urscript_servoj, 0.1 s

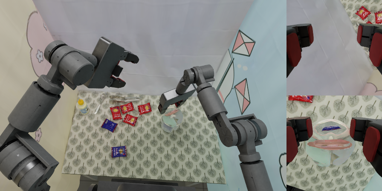R joints 16 105 103 17 -9 79 -9, 568 -128 179, 16 4 -99, 45 -89 3, 94. L joints -81 106 -122 46 -4 82 85, 574 116 535, 50 -29 -82, -65 50 -57, 106. Camera 37 11 1261, 49 3 -87, 6 -100 0
servoj([0.2739, 1.8298, 1.7946, 0.2975, -0.1491, 1.3724, -0.1609]) # right
rq_move(29) # right
servoj([-1.4065, 1.8507, -2.1311, 0.8067, -0.0675, 1.4233, 1.4862]) # left
rq_move(0) # left

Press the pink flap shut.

servoj([0.3202, 1.8230, 1.8056, 0.3412, -0.1468, 1.3625, -0.1599]) # right
rq_move(14) # right
servoj([-1.4117, 1.8510, -2.1351, 0.8111, -0.0723, 1.4181, 1.4837]) # left
